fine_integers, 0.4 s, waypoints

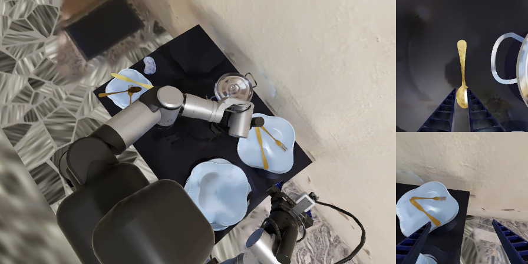R 433 -217 218, 80 14 -59, 14 -99 -4, 103. L 423 185 41, -5 39 -92, 99 15 1, 20. Camera 164 -13 1098, 15 19 -97, 78 -62 0
43336,-21723,21801,-27101,-1688,-13761,10340,42271,18539,4115,-18331,-21418,-3873,1993

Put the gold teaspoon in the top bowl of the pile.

43336,-21724,21802,-27101,-1688,-13761,10340,42558,19624,831,-17823,-21549,-3844,2024
